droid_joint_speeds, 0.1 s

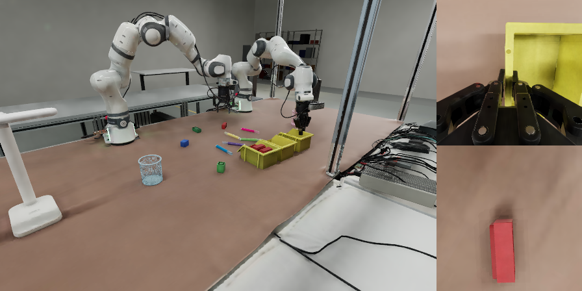R joints 36 30 36 -107 -23 130 -40, 225 68 115, 0 0 -100, 82 57 -1, 72. L joints -20 48 -7 -78 9 138 -25, 713 208 72, 14 -8 -99, -6 -100 7, 10. Camera 1295 -925 505, -69 61 -40, 66 75 0

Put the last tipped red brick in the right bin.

[0.19, 0.32, -0.15, 0.18, -0.17, 0.13, 0.09, 0.16, 0.00, 0.00, 0.00, 0.00, 0.00, 0.00, 0.00, 0.99]
